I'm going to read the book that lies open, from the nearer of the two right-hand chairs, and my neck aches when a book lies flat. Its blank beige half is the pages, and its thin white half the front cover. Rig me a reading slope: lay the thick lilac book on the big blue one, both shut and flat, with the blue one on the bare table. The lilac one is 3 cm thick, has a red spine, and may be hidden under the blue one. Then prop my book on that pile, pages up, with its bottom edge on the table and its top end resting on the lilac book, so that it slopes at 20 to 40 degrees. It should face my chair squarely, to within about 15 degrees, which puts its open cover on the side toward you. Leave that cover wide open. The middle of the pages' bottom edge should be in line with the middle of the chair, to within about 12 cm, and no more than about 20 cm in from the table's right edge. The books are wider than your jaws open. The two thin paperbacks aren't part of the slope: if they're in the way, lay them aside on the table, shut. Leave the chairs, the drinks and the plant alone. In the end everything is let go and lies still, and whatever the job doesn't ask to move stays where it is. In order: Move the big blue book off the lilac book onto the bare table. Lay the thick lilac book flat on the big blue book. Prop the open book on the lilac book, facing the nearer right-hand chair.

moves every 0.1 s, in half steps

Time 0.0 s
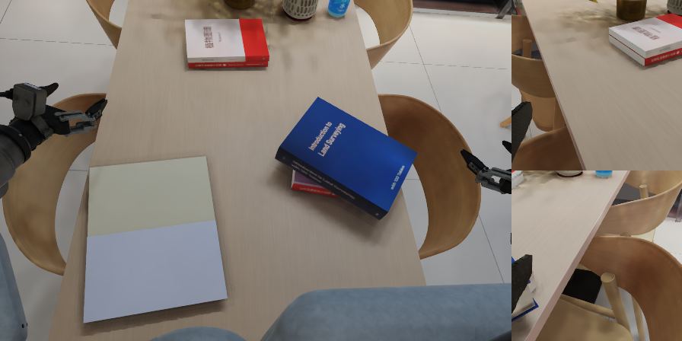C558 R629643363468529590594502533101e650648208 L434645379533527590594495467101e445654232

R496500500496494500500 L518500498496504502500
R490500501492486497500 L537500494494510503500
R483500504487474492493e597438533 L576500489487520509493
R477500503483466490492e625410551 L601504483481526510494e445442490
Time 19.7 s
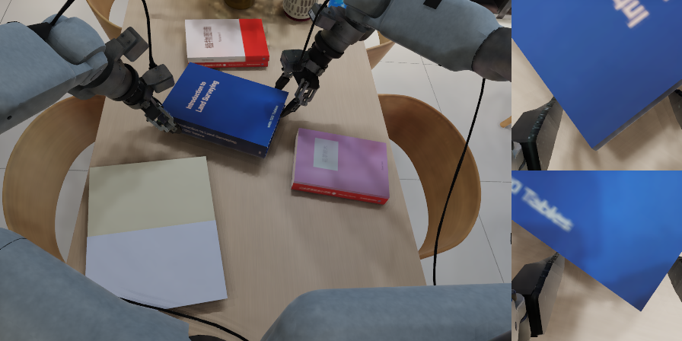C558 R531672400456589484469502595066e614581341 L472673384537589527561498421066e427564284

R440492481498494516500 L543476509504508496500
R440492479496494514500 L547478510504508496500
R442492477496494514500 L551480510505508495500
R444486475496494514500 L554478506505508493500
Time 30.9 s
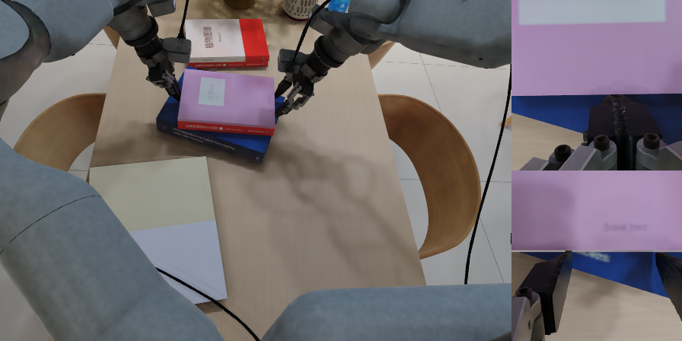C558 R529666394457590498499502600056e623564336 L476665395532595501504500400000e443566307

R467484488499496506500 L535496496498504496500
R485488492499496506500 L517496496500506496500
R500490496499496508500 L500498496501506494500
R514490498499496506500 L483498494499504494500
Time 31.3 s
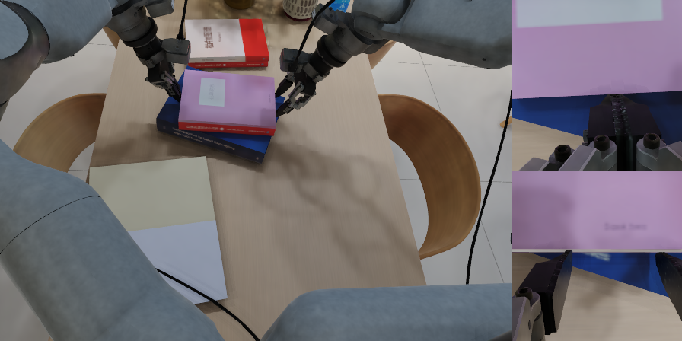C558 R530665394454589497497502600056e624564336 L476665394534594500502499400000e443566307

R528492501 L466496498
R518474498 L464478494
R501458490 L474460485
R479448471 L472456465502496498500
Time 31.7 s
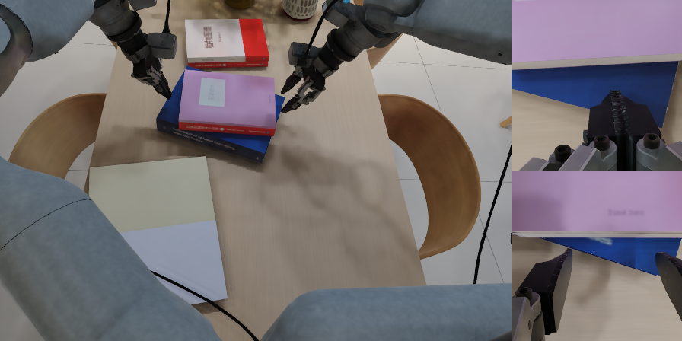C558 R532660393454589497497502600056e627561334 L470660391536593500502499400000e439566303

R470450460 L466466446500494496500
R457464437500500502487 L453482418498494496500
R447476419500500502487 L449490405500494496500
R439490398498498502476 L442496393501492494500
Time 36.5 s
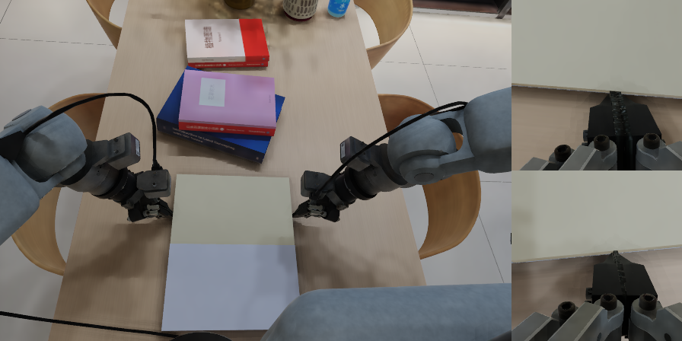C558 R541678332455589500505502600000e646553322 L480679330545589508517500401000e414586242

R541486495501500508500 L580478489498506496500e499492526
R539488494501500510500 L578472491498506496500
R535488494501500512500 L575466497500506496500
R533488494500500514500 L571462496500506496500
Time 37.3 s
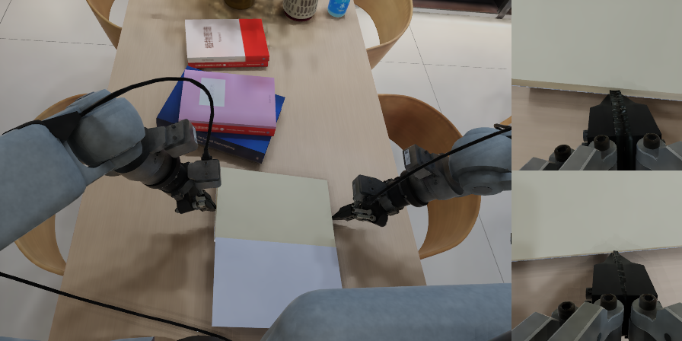C558 R561678332446584501506502600000e668556306 L501669331545589508517500401000e415581253

R521484496500500514500 L565458493500504496500
R520484498500500516500 L563458493500506496500
R518482500502498516500 L563458493500506496500
R518482504502498516500 L563460493500506496500
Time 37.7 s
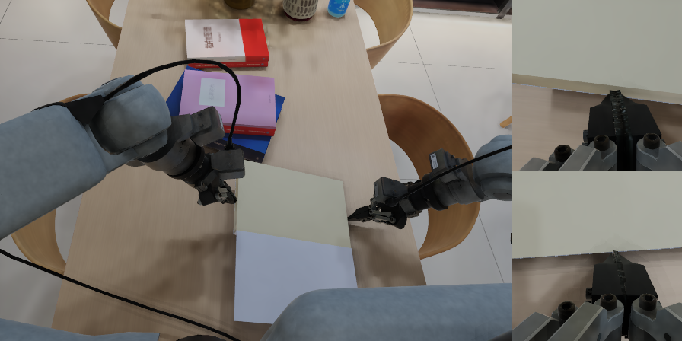C558 R569678332440580501506503600000e676560297 L510663332545589509518501402000e416577260

R515480506502498516500 L563462495500506496500
R513480508502498516500e533528458 L563464497498506496500
R511480513502498514500e526528465 L560464503498506498500
R508478519502498516500 L558466507500506498500
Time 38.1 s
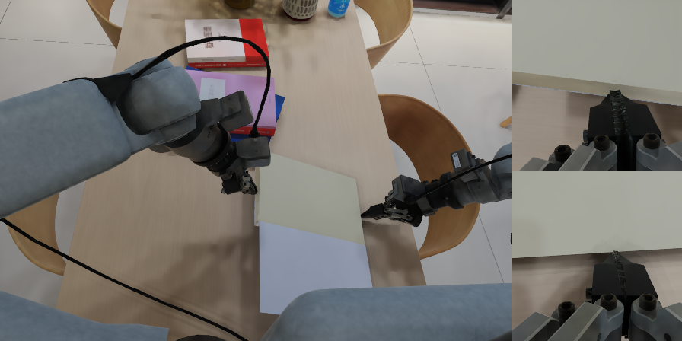C558 R576679334435576501505503600000e682565290 L519657335545589509517501402000e419572268

R503476525502498516500 L553468512500506496500
R501478526502498514500 L550472516498504496500e529450548
R491476523503498512500 L539480515e529446542
R484476520503498512500 L527486509
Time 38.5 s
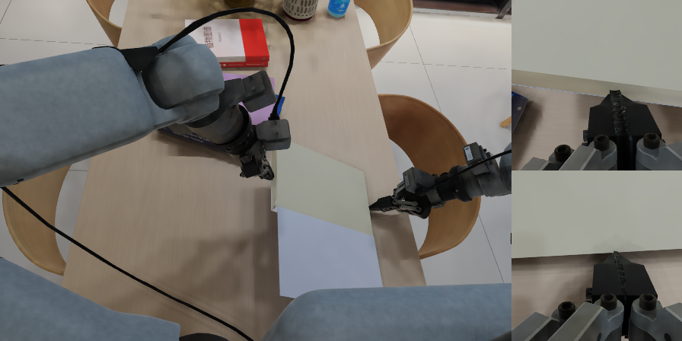C558 R580679339432573502506503600000e683566289 L526652340546589509517501402000e423564276

R479474512503498510500 L520492498
R477474503503498508500 L517494490
R476474499503496508500 L516496488
R474474499503496508500 L516496488
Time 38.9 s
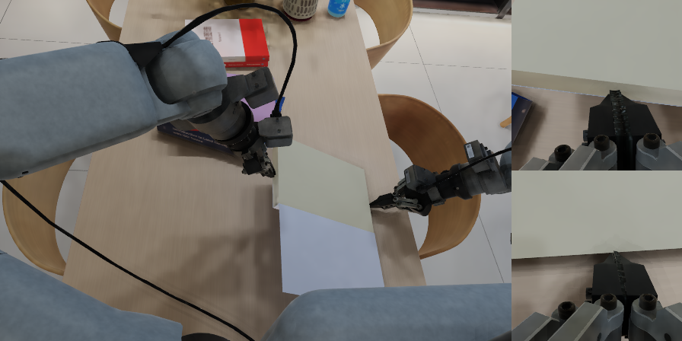C558 R580679341431573502506503600000e683567289 L526652341545589509517501402000e424563277

R474474499503496508500 L516496488
R474474497503496508500 L516496488
R474474497503498508500 L516496488
R474474497503498508500 L516496488
R474474497503496506500 L516496488
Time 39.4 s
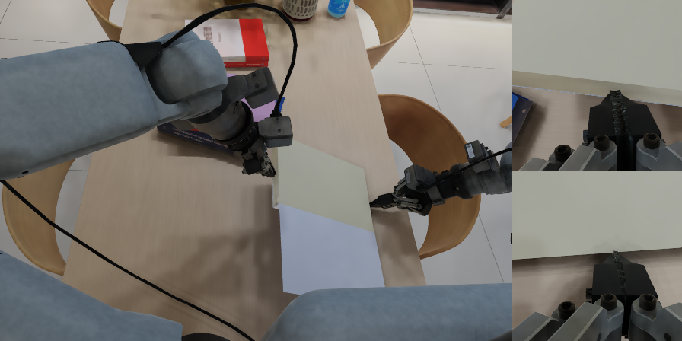C558 R580679341431573502506503600000e683567289 L526652341545589509517501402000e424563277

R474474495503496506500 L516496488498504498500
R474474495501496508500 L516496488498504498500
R475476493501496508500 L514496487498504496500
R474476495501496508500 L514494487498504496500
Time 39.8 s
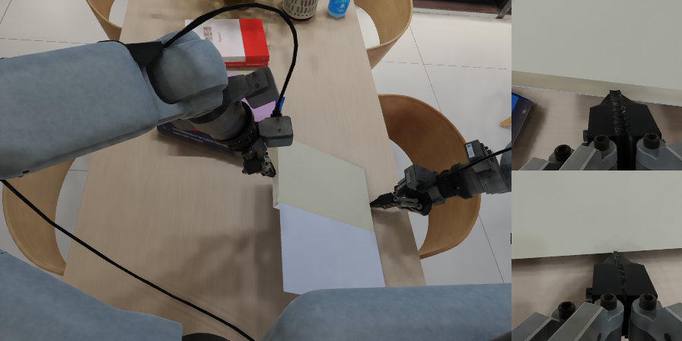C558 R581679341431573502506503600000e683567289 L526652341545589509517501401000e424563277

R474474497503496508500 L514496487498504498500e504490502
R474474497503498508500 L514496487
R474474497503498506500 L514496487
R474474495503496506500 L514496487498504496500
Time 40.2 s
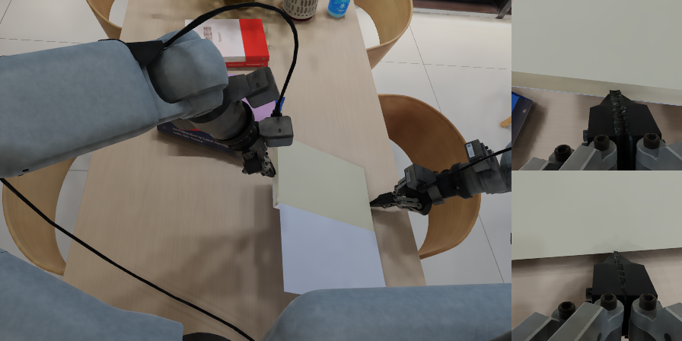C558 R581679341431573502506502600000e683567289 L526652341545589509517501401000e424562277

R475476493501496508500 L516496488498504496500
R473476493501496508500 L516496488498504496500
R474476495501496508500 L514496487
R474474495503496508500 L514496487
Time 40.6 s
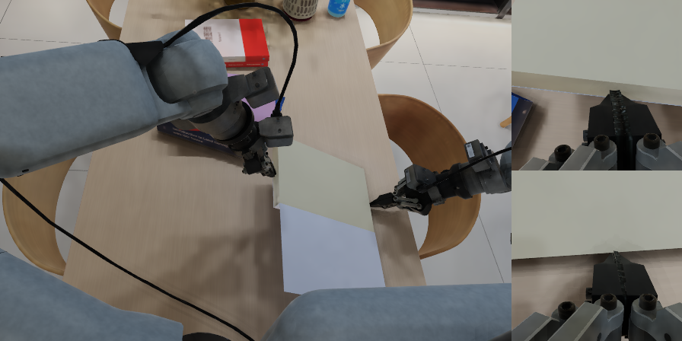C558 R581679341431573502506503600000e683567290 L526652341546589509517501401000e424562278

R474474495503496508500 L514496487
R474474495503496508500 L514496487
R472474495501498508500 L514496487
R472474495501498508500 L514496487
R475474505503496508500 L517494496
R476474515503496508500 L522492505
R476474533503496510500 L524488523e529462532
R475472545503496510500 L522488535e536454536
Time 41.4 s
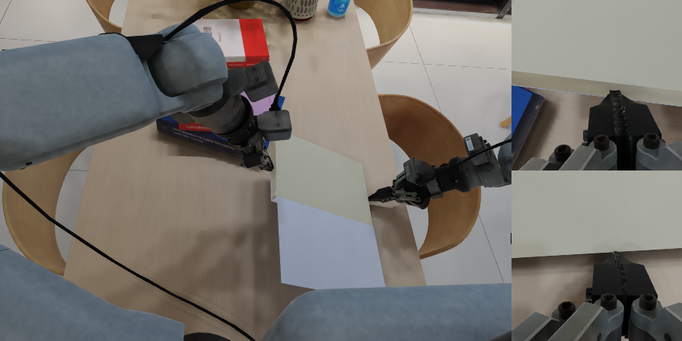C558 R580678345430572501505503600000e681566292 L526652345545589509518501402000e425562279

R500500500500500500500 L500500500500500500500
R500500500 L500500500500500500500
R507510491 L513500495
R506504501
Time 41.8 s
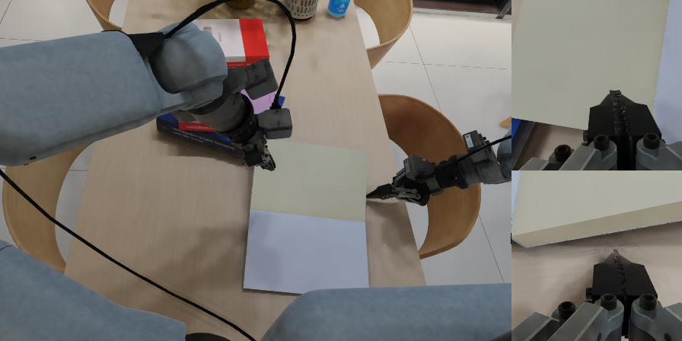C558 R580678346429571501505503600000e681566293 L526652345546588509518500402000e426561280

R500498496 L500498496
Le504488498
Le504488498
hold
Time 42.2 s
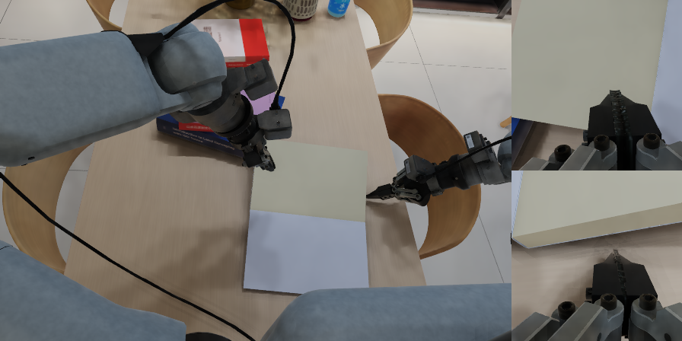C558 R580678346429571501505503600000e681566293 L526652345546588509518500402000e426560279

hold
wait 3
R500500500500500498500 L492506503
R502498500 L483512506
R502494500 L466520514
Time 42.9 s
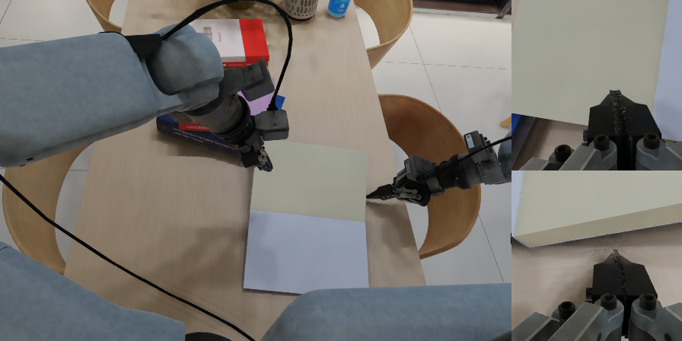C558 R580678346430571501505503600000e681566292 L524653345546589509517501401000e426560279

R504494500 L456526519498500498500e501488492
R506488501500498498500 L453538521e504488498
R508484503 L451548523498500500500
R505484505 L468552512
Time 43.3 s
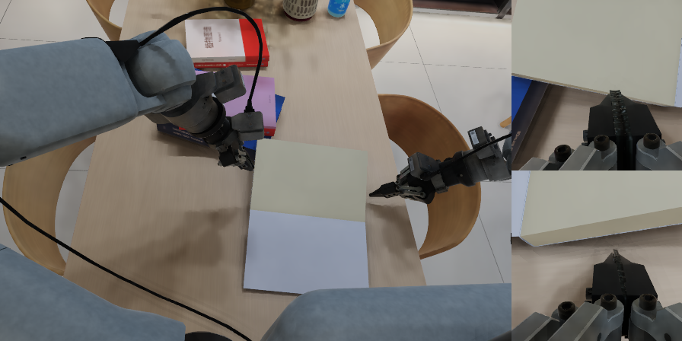C558 R581675346430572501504503600000e682565291 L516661349547588508516500401000e425560279

R506488503 L481554506
R502494500 L492548501
L496542500
R498494500502498498500 L500534500
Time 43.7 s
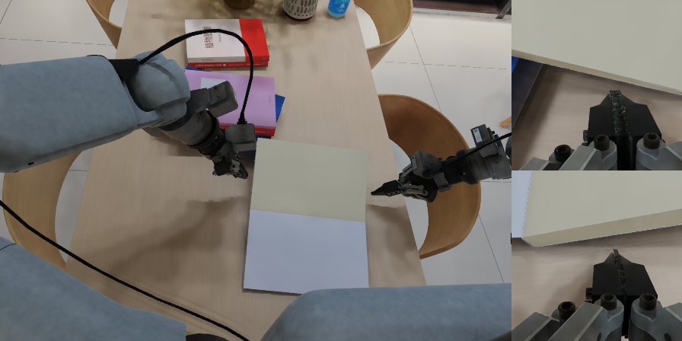C558 R582674346430572501504502600000e682565290 L515669349547588507516499401000e426563281

R496490502 L504528498
R488490503 L510516499
R482494502 L516508498
R480494502 L518502498
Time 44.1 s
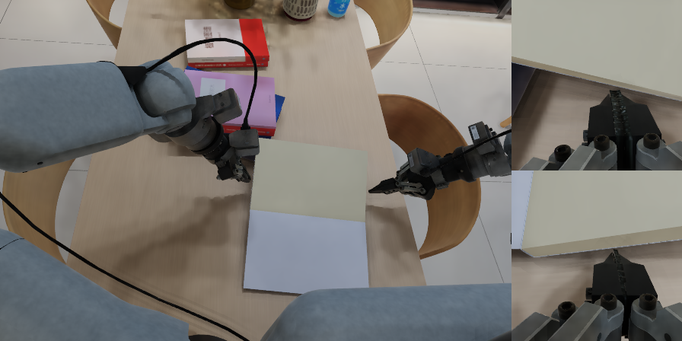C558 R580673346431572501503501600000e681564291 L517672349547588507517499401000e427563284

R482496498 L517500496
R486494496 L515498496
R488492497 L515496494e509486507
R488492497 L515494494e509484507
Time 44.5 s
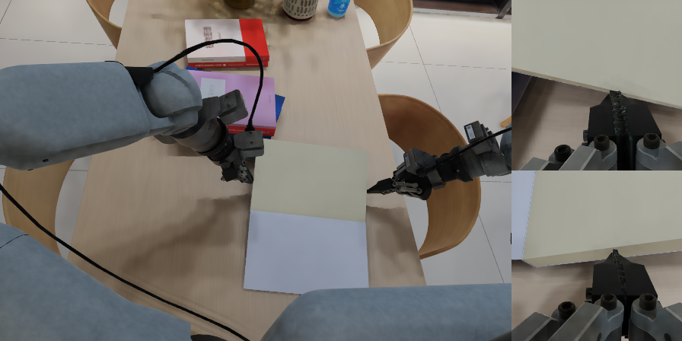C558 R578673346432573501503502600000e681563292 L518673349546589508518499402000e428562285

R486490496 L517492490
R482486496 L523490489
R482486496 L523490489
R482486496 L521490488
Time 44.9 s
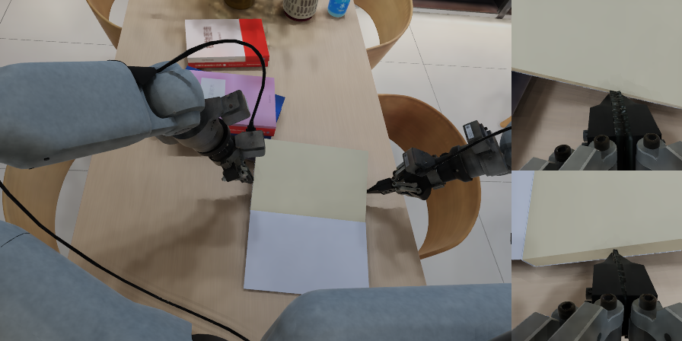C558 R578673346432574501504502600000e681563292 L518673349545589508519500402000e428561285

R482486496 L521490488500504496500
R482486496 L521490488500504496500
R482486496 L521490488498504496500
R482486496 L521492488499504494500
R483486494 L521492488499504494500
R483486494 L521490488499504494500
R482486496 L521490488499504494500
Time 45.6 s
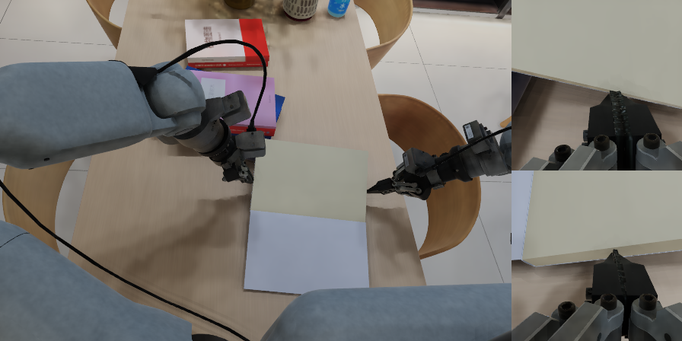C558 R578673346433574501504502600000e680563292 L518673349544589509519500402000e428561285

R482490496 L521482488499504494500
R480494496 L522474486
R478498495500494504500 L524462485500500496500
R478498497502492504500 L526454485
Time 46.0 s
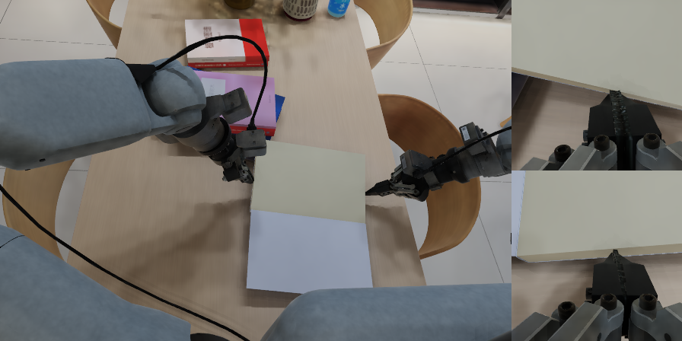C558 R578675346433574500503502600000e679563294 L518669348544590509520500402000e428560283

R480498500502494504500 L532446486501502494500
R476498499501494506500 L534446484501500492500
R476494499501494506500 L536448484501500494500e508466487
R476490499501494506500 L536448482e513460489
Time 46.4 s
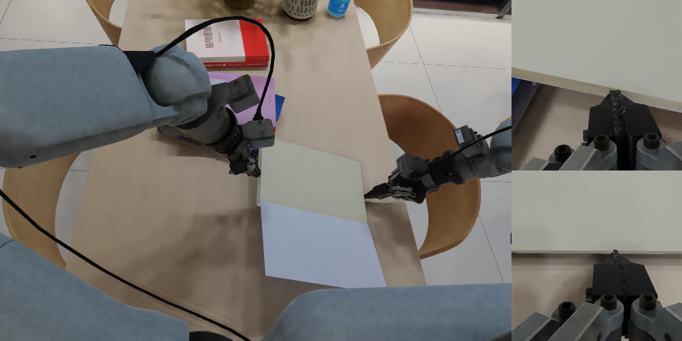C558 R579678346434575498500503600000e678563297 L521661347544589511523500403000e428556280

R474484501503494506500 L532450484
R476484501503494506500 L530454481498502496500
R477482507503496506500 L529460489
R476480515501496506500 L530464499e524458503
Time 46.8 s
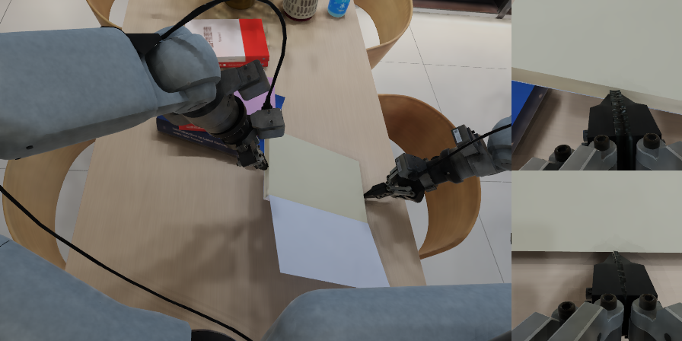C558 R578679346434575497498503600000e676563299 L523653346544589511524500403000e430551279

R475480527501498506500 L523476513e531454512
R473478539503498506500 L515484524
R471476545503498508500 L511494527
R472476547503498508500 L512498532
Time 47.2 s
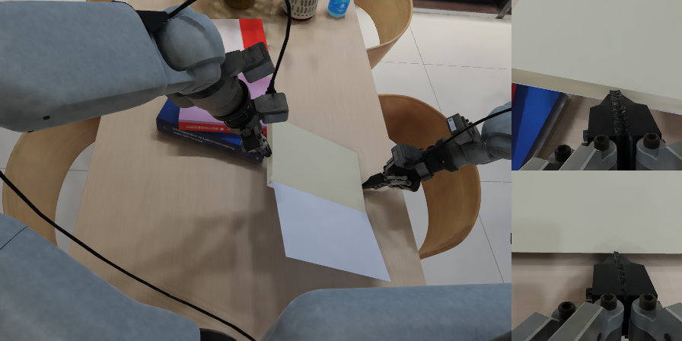C558 R578679353434575496498504600000e673563304 L524651353544589511523500403000e435546283

R472476547503498506500 L514498534e527482527
R470474547503498506500 L516498534e531480530
R466472548503498506500 L514498534
R466472546503498508500 L512498532
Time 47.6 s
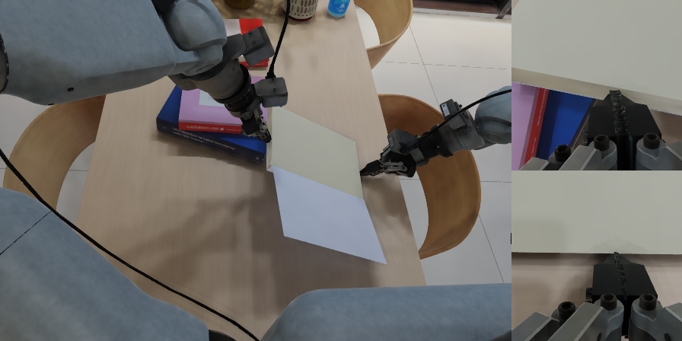C558 R577680361434575496498504600000e669564309 L524651361544589511523500403000e440543288

R466470548505498509500e483510522 L514498532
R466472548505498509500 L518498532
R466472548503498508500 L518498534
R466470548503498508500 L520496535
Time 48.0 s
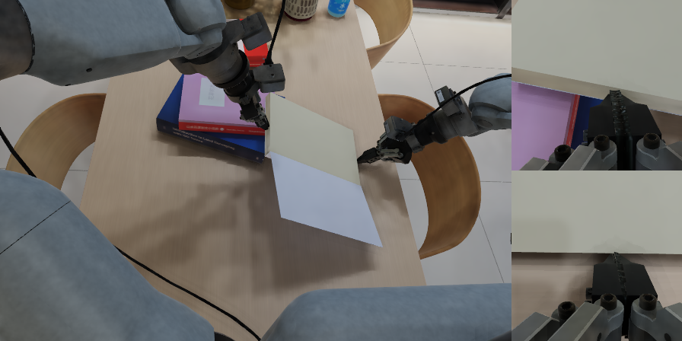C558 R577680370434575496498504600000e665566314 L523651370544589511524500403000e443544294

R466470550503498508500 L520496535
R464470548503498508500 L520496533
R464470550505498509500 L520496533
R464470550505498509500 L520496533
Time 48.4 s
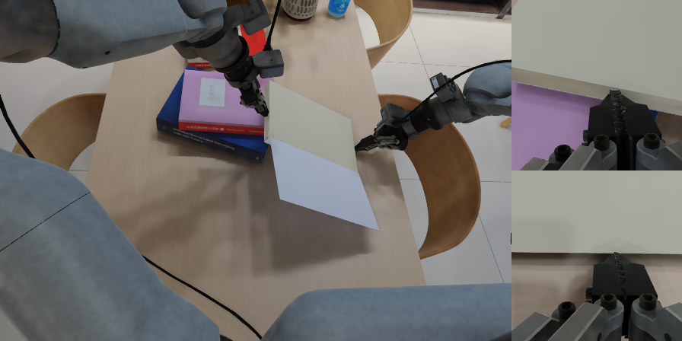C558 R577680378434575496498504600000e661567318 L523651378544589511524500403000e447545299

R462468548503498508500 L522496533
R462468546503498508500 L523498531
R464468530505498509500 L524498515
R463470524505498509500 L521500508501504494500
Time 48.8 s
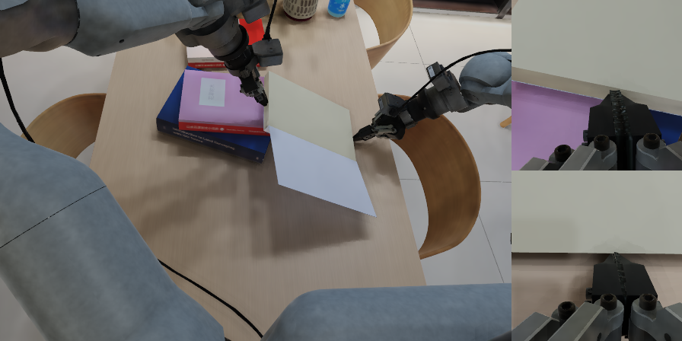C558 R577680385435576497499503600000e657569322 L523652385544589511524500403000e450546303

R463470524503496510500 L521502508499504494500
R461470520503496510500 L522502503
R464470516503498508500 L522506499
R464470512503498508500 L523508497
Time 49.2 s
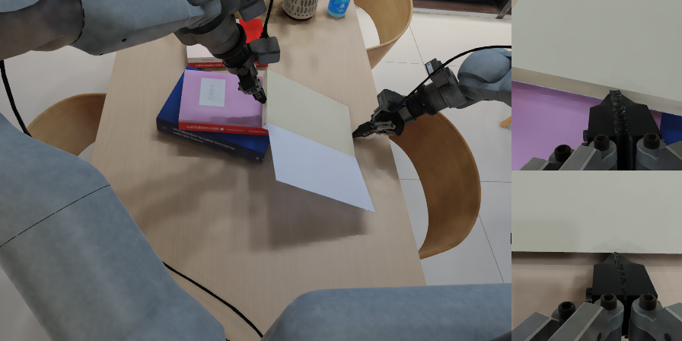C558 R576680387434575496498503600000e656570323 L522653387545589512525500403000e450547304

R463470510503498508500 L523506495
R463470508503498508500 L521506492
R463470506503498508500 L521510492
R463470506503498508500 L521508490
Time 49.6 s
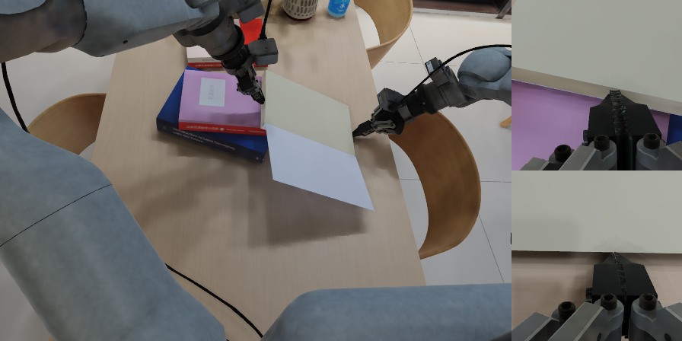C558 R577680388434575496498503600000e656570323 L521654388545589512524500403000e451548305

R463472506503498508500 L519508488
R463472504503498508500 L516512488
R463472504503498508500 L516512486
R463472504503498508500 L514510485
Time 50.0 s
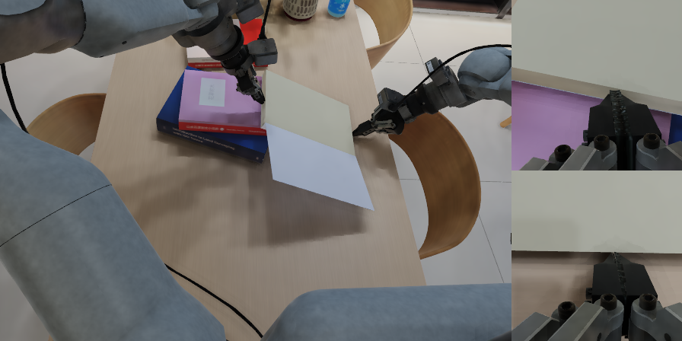C558 R577680388434575497498503600000e656570323 L521654388545588512524501403000e450549305

R463472504503498508500 L512510485
R465472504503498508500 L512508485
R465472504503498508500 L512508485
R465472504503498508500 L512510485
R466472502501498508500 L512510485
R466472502501498508500 L512508485
R465472504503498508500 L512508485
R465472504503496508500 L512510485
R466472502503496508500 L512510485
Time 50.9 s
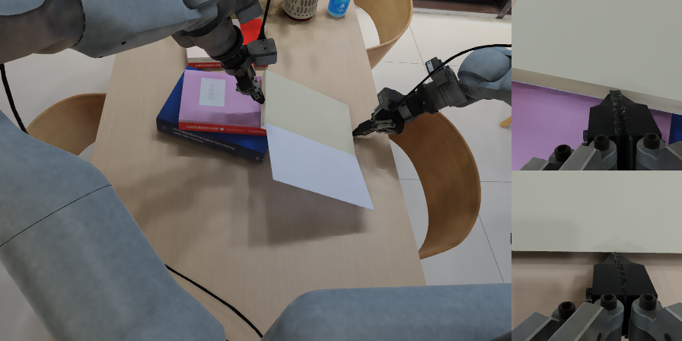C558 R577680388434575497498503600000e656570323 L521654388546588512524501403000e450549305

R465474504503498508500 L512508485
R472478501503498508500 L509506489
R478482499503498508500 L505504491
R486488498501498508500 L503502492
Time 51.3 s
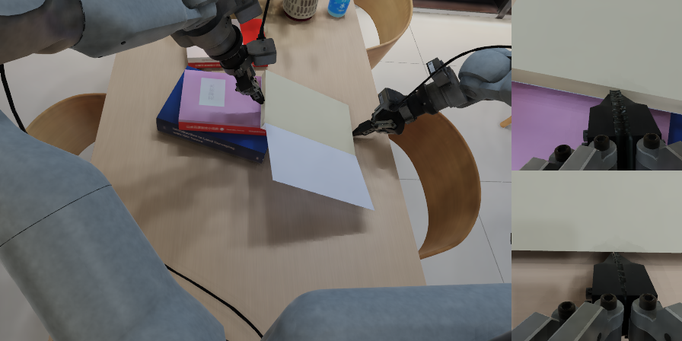C558 R577679388433574497498503600000e656570323 L521654388546588511523500403000e450549305

R492492497501498506500 L500498496
R502490500 L492496497
R510488503 L484494500
R524472501500500502517 L472478497500500500520
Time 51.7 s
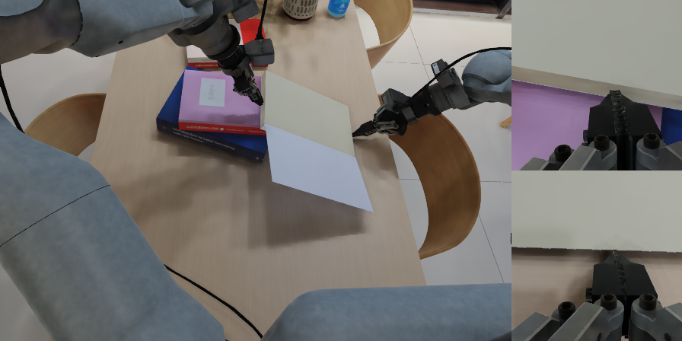C558 R578678387431572496497502600001e658570322 L520654386547588509522498402002e449548304

R536456498500500500517 L464460498502498500520
R545430495502500500540 L460444493502498500540
R548412487502500500540 L457436485500500500538
R548404487502502500540 L457434487502500500540e469490456
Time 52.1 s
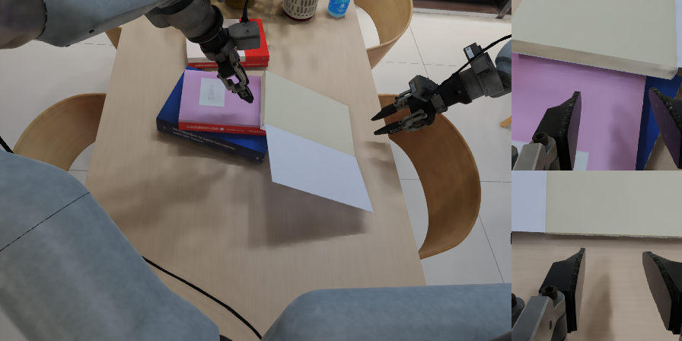C558 R587663385431572496497502600046e665565314 L512643384546588509522499402050e446545297

R546406487502500500540 L457434489502498500540e467494458
R535428490500500500540 L473446491502498498540
R525450495500502500535e522492470 L480460496502500500530
R510476497500500500520e514500484 L490482497500500500516
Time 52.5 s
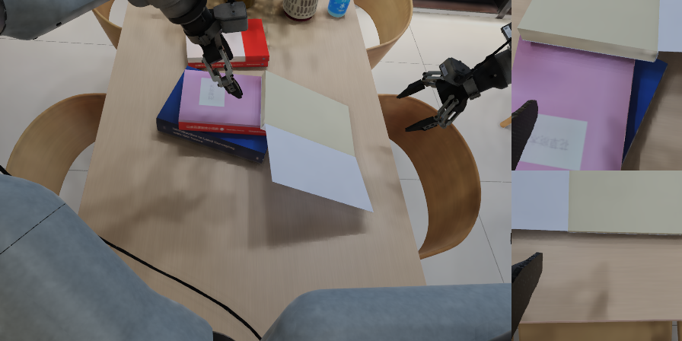C558 R594651383431573496497502600094e670560307 L507633382546588510522499402097e442544292

R500490500502500500509 L494494501500500500506
R498496502 L496500502
hold
hold
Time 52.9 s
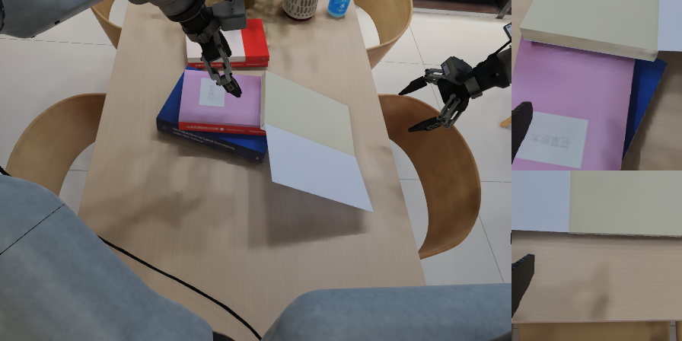C558 R594650383431573497497502600099e670561306 L506633382547588510522499402100e442543291

hold
hold
hold
hold
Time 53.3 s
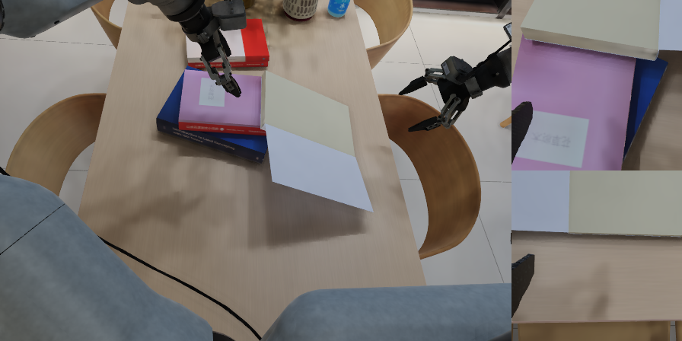C558 R594650383431573497497502600099e670561306 L506633382546588510522499402100e442543291

hold
hold
hold
hold
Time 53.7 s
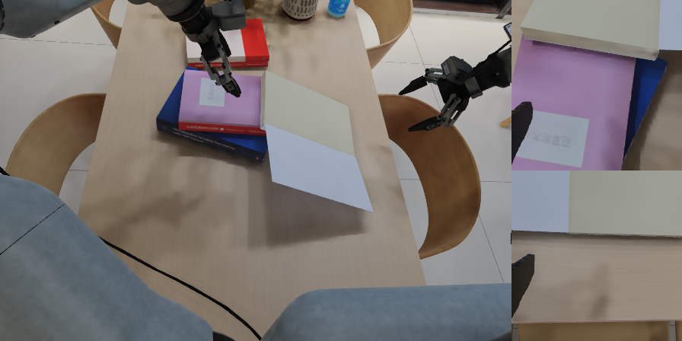C558 R594650383431573497497502600099e670561306 L506633382546588510522499402100e442543291

hold
hold
hold
hold
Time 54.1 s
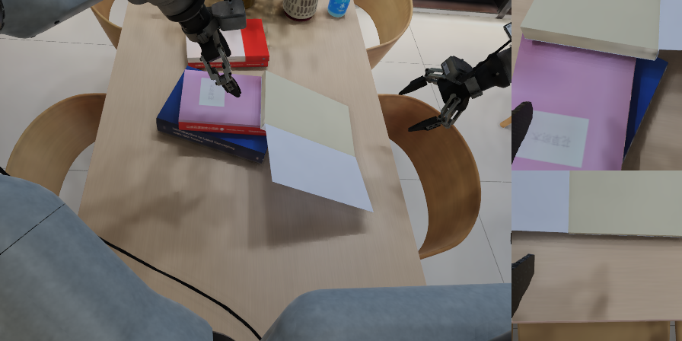C558 R594650383431573497497502600099e670561306 L506633382546588510522499402100e442543291

done
